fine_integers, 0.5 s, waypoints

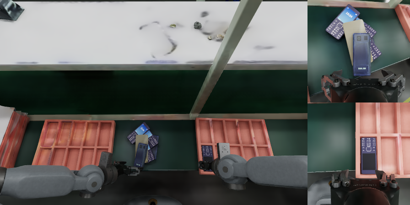R 299 -260 110, 20 -1 -98, -4 -100 0, 70. L 308 93 63, 30 -46 -83, -31 -87 37, 102. Camera 155 3 1024, 47 -1 -88, -1 -100 1
29941,-25988,10966,31188,-689,3230,7027,30825,9276,6309,26261,-3315,5195,10180

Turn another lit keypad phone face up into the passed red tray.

29969,-25970,10971,31231,-518,3118,7066,30537,9282,6131,26310,-3312,5108,9885
